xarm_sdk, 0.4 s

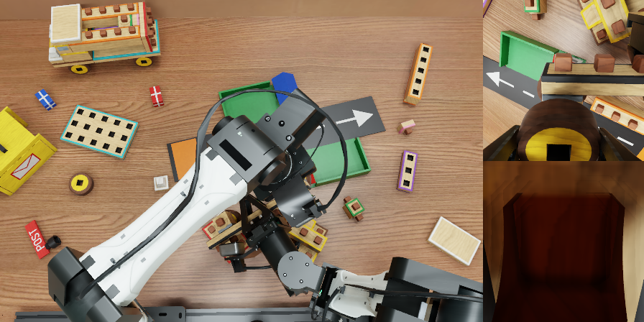R 225 21 140, 87 49 -10, -10 37 92, 27. L 247 -51 226, 15 -34 -93, -44 82 -37, 51. Camera 31 40 899, 34 -1 -94, -2 -100 0
right.set_servo_cartesian([225.4, 21.1, 139.8, 96.1, 21.5, 121.7])
right.set_gripper_position(249)
left.set_servo_cartesian([247.1, -50.6, 226.2, -158.1, -1.7, -152.6])
left.set_gripper_position(459)

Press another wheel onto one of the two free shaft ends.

right.set_servo_cartesian([225.4, 21.1, 139.9, 96.1, 21.5, 121.7])
right.set_gripper_position(0)
left.set_servo_cartesian([246.4, -49.9, 224.2, -158.4, -1.8, -152.4])
left.set_gripper_position(94)
